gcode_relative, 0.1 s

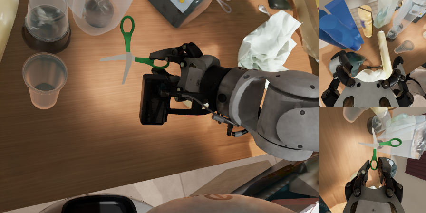R 363 20 179, 55 49 -67, 75 5 65, 23. L 355 438 274, 75 -32 -59, -39 -92 0, 120. Camera 128 212 690, 27 -33 -90, -8 -94 32

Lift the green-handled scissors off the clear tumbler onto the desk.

T1 G91 G1 X-3.9 Y-2.1 Z-14.0 A3.1 B5.2 C-6.1 S4.2
